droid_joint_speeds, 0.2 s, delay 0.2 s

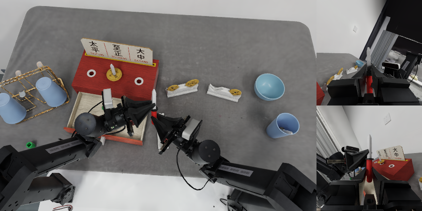R joints 53 80 15 73 -2 22, 234 -4 210, 58 80 12, 77 -50 -40, 16. L joints -34 82 24 74 32 -35, 258 13 253, 40 -89 21, -85 -26 46, 10. Camera -1 -8 876, 38 0 -92, 5 -100 2

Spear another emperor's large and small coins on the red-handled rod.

[-0.01, 0.00, -0.01, 0.00, 0.01, 0.00, 1.00, 0.00, -0.02, 0.00, -0.04, -0.01, -0.03, 0.70]
